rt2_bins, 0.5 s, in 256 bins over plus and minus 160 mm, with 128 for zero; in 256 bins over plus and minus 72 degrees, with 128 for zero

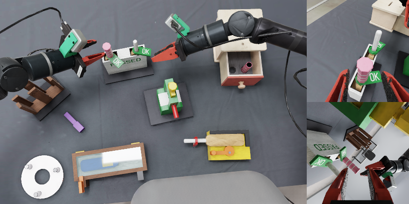R 493 14 217, -8 91 -41, -63 28 73, 34. L 533 186 224, 40 -77 -50, -88 -47 1, 38. Camera 211 64 921, 22 -3 -98, -12 -99 0

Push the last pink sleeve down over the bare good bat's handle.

0 128 128 128 128 128 128 165 128 128 128 128 128 128 156
